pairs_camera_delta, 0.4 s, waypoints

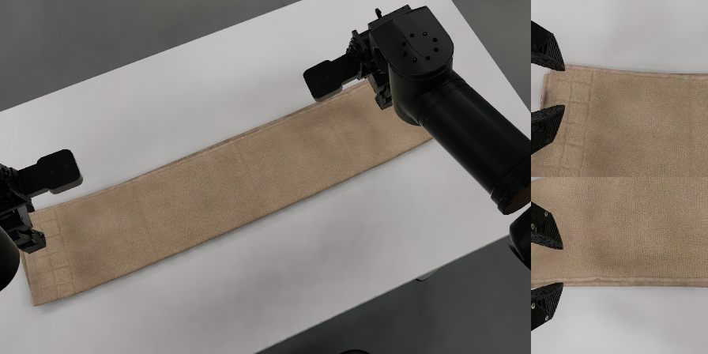R 197 -164 1025, 11 11 99, -41 -90 15, 41. L -382 76 933, -7 22 97, 42 89 -18, 41. Camera 953, 0 -37 -93

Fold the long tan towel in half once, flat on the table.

R: position x=-16 y=-21 z=+35 rotation rx=+2.8 ry=-1.4 rz=+0.6 grip=-5 | L: position x=-13 y=-21 z=+35 rotation rx=+1.9 ry=-1.1 rz=+0.0 grip=-5
